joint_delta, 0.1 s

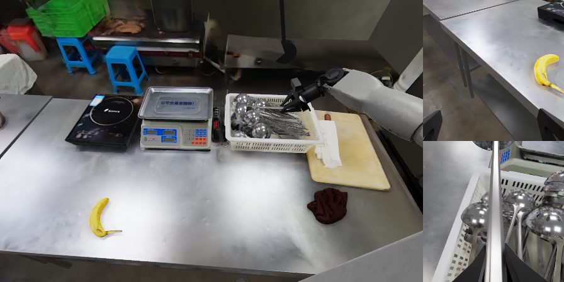R joints 34 -62 -32 75 -30 6 73, 414 -682 225, 53 59 -62, 78 -62 8, 16. L joints -31 4 3 -125 4 26 0, 447 245 174, 93 0 -37, 0 -100 0, 89. Torso joints -222. Base. Head -47 50. Camera 184 -5 793, 44 -48 -76, -73 -68 1

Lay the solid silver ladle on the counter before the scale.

R500500500501500500500484 B500500500
